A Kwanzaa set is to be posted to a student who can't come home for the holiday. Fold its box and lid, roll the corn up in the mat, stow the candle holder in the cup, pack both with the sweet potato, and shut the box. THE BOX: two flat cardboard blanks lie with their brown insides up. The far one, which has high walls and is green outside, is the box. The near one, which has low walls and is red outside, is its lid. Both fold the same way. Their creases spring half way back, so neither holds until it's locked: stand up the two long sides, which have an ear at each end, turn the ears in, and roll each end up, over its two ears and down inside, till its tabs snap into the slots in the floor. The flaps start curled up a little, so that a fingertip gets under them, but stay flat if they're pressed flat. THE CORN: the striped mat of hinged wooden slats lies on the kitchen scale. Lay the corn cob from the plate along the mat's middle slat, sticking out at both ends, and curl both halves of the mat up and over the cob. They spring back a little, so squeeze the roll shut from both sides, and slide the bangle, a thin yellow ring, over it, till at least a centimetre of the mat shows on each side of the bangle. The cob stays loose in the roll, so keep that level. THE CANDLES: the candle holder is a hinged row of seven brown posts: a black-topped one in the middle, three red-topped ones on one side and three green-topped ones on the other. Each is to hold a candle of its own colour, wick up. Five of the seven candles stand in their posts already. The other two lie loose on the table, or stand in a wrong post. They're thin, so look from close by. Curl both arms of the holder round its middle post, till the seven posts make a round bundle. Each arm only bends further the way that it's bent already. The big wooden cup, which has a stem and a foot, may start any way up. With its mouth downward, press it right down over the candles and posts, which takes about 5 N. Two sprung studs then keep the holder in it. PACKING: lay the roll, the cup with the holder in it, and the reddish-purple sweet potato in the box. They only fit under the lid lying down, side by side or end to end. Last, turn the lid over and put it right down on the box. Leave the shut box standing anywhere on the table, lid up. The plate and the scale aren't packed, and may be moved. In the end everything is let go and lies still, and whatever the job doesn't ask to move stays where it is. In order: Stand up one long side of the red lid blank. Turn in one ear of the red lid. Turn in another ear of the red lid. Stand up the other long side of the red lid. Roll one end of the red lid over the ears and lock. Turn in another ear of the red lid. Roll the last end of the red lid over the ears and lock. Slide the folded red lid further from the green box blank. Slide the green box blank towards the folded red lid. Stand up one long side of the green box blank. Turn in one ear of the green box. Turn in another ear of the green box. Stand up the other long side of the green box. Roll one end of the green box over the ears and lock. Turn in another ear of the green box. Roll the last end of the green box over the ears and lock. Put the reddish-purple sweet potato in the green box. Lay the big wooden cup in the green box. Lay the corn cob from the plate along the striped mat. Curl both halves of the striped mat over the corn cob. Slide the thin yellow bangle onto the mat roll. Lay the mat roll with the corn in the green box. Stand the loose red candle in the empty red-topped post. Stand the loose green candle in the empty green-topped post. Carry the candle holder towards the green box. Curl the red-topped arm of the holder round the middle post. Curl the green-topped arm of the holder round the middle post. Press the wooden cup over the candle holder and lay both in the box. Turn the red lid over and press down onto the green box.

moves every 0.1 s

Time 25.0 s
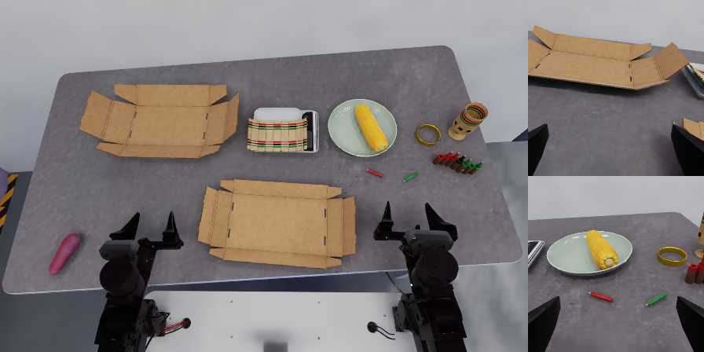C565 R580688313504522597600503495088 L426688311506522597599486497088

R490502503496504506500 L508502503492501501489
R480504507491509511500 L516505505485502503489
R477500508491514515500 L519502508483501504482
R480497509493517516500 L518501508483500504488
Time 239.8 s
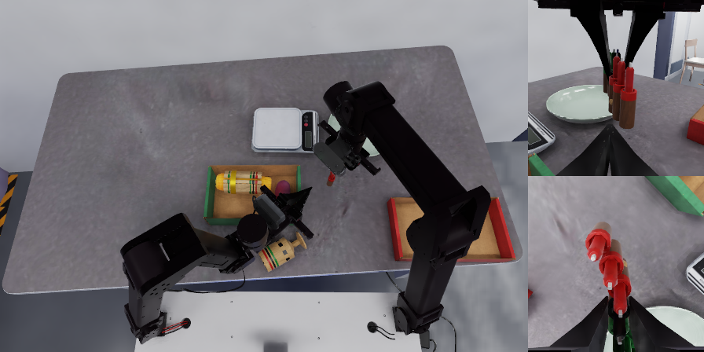C565 R543686340501600500436501577015 L523686326575499566566499425000

R493500499500495499490
R495501499499496499490
R498501499
hold
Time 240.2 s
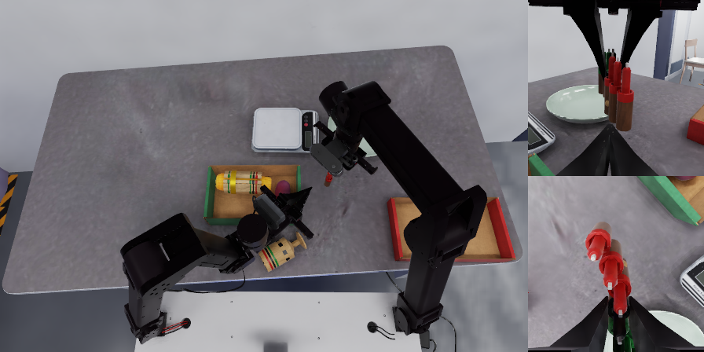C565 R542686340501600500434501575015 L523686326575499566566499425000

hold
hold
hold
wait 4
L508501506
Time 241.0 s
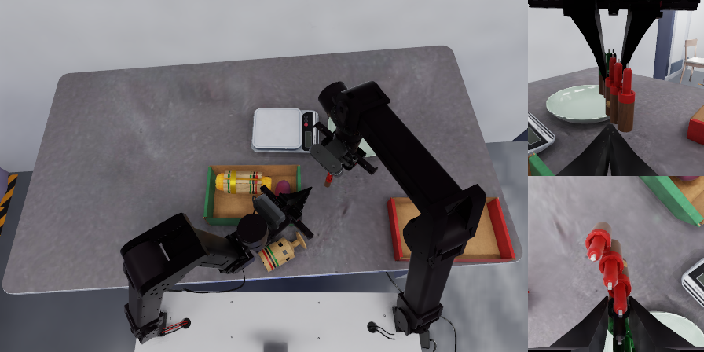C565 R542686340502600499433502575015 L523686326575499566566499425000

L515502512
L518501514
L517501514
R500500500500503500490 L512501510
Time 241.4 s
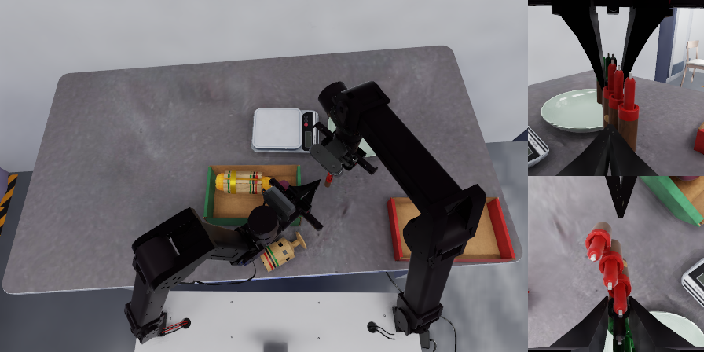C565 R542686340502600499433502575015 L529687331574499567567499426000

R500500500500506500490 L508502507
R500500500500528500490 L505501504
R500500500500548501490 L505500503
R500500500500557501490 L504500503
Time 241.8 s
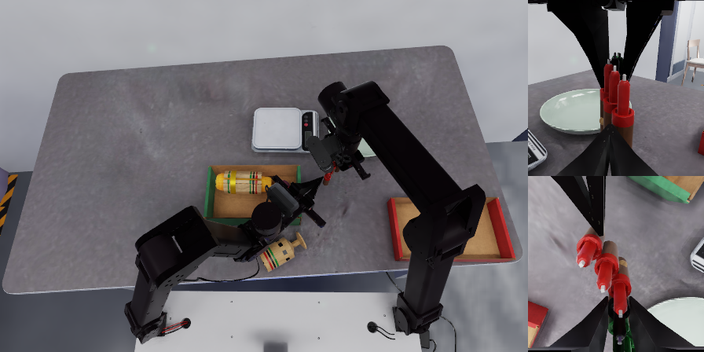C565 R542686340502600499456502590015 L530687333574499567567499426000

R499500500500558501490 L505500503
R499500500500553501490 L506500503
R499500501500548502490 L506500503
R499500501500542502490 L506499503
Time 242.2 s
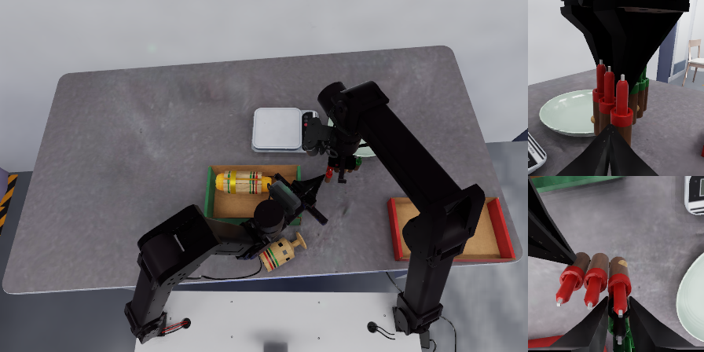C565 R543686339502600498525501597015 L532687334574499567567499426000

R499500502501538502490 L505500503
R498500502501530502490 L501500499
R498500502501524501490 L496501495
R499500501500536502490 L493500492
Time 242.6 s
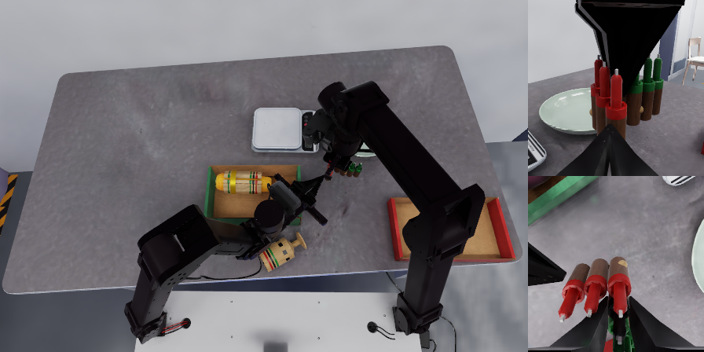C565 R543686339501600498559501581015 L531688334574500567567499426000

R499500502501551502490 L492498492
R499500502501561502490 L495497494
R499500502501565502490 L497497497
R500499502500566502490 L500497499
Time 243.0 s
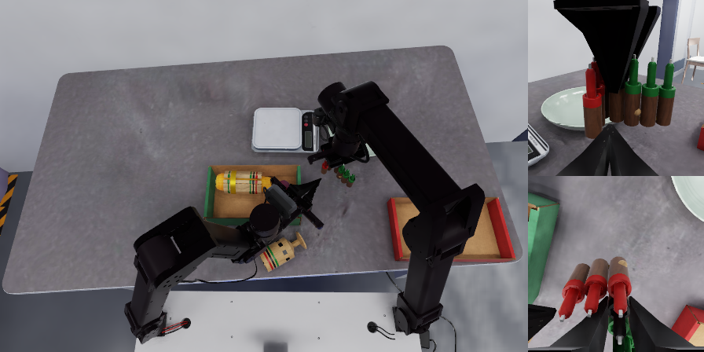C565 R543686338500600498595501533015 L529688332574500567567499426000

R500499503501567501490 L501498500
R501499504501566501490 L502498501
R501500503501565501490 L503498502
R501500503501561501490 L504498502
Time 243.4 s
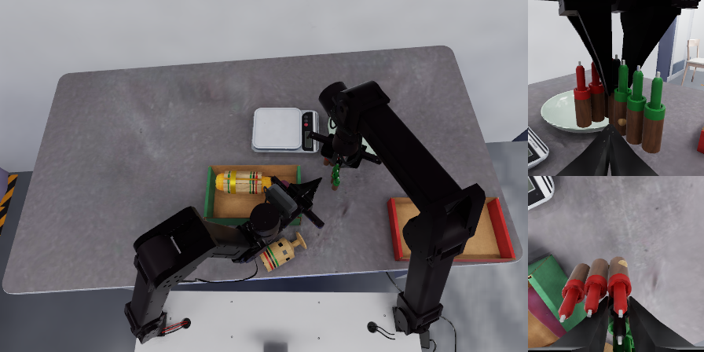C565 R542686337498600499590501455015 L530687332574500567567499426000

R501499503501558500490 L504500502
R501498504501555500490 L504501502
R502498504501553500490 L503501502
R502499503501554500490 L504501503
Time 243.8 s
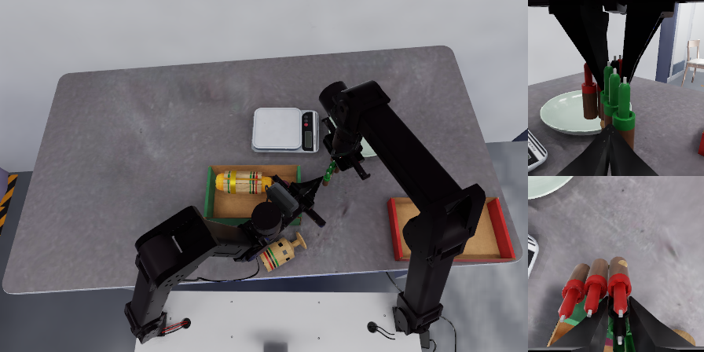C565 R541686337498600500542501409015 L530687333574499567567499426000

R502500502501555500490 L505501504
R502500502501552500490 L505501504
R502499503501549500490 L505501503
R502498503502543500490 L505500503
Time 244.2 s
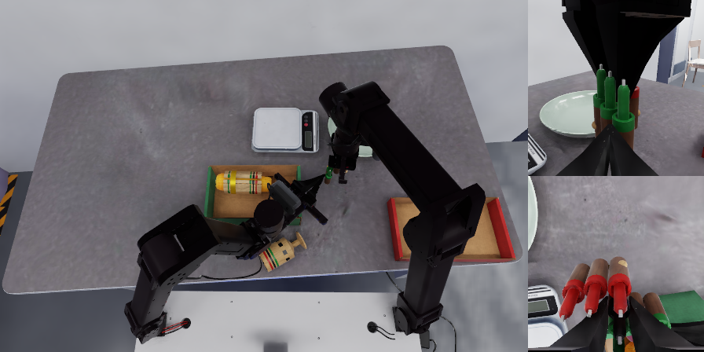C565 R540687338499600500475500403015 L532687334574499567567499426000

R502498502502539500490 L505500503
R502498502502525500490 L504501502
R501498502501512500490 L503501500
R501498502501502500490 L497501495
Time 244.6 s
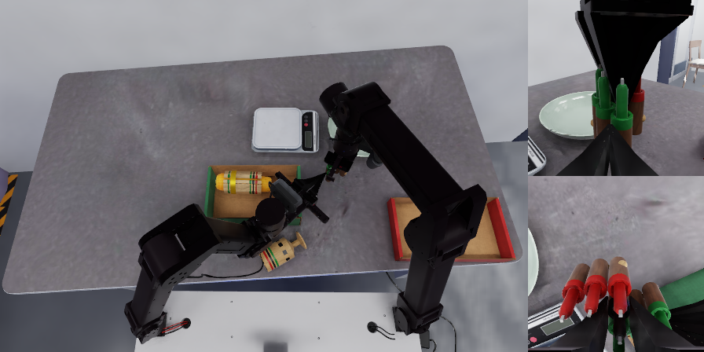C565 R541687338500600501451501413015 L532687335574499567567499426000

R501498502501498500490 L493502491
L494500492
R502500501501497499490 L495498494
R502500501501496499490 L494498495
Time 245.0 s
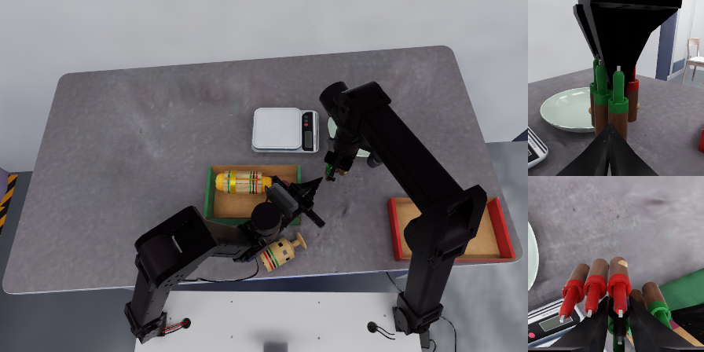C565 R540686338499600501453501412015 L530687332574500567567499426000

R502500501501495499490 L494498494
R502500501501495499490 L495498495
R502500501501495499490 L495498495
R502500501501495499490 L494499495
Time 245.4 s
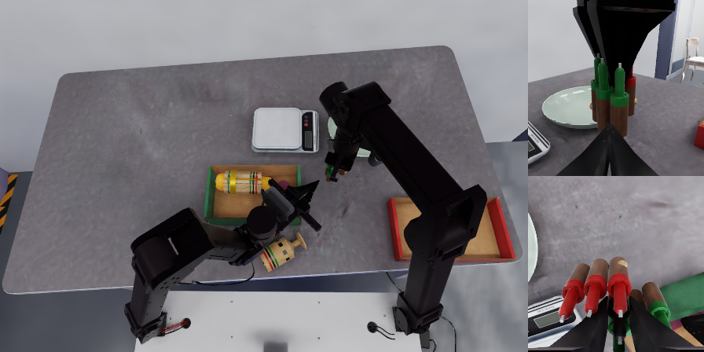C565 R540686338499600502460501409015 L528687330575500567567499425000

R502500501501496499490 L496499496
R502500501 L498498498
R502499501
R502499501
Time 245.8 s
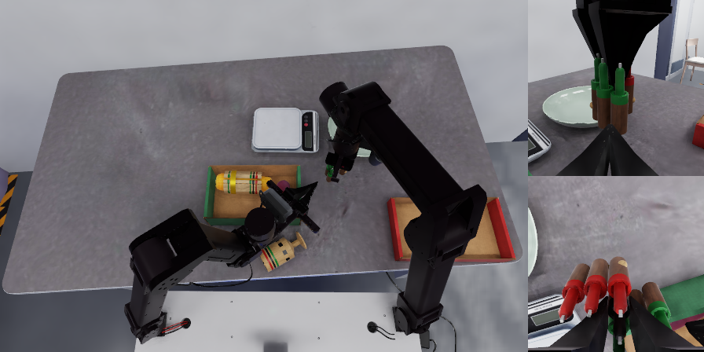C565 R540686338499600502462501407015 L527687329575500567567499425000

R502499501
R502499500
R502499501
R502499500
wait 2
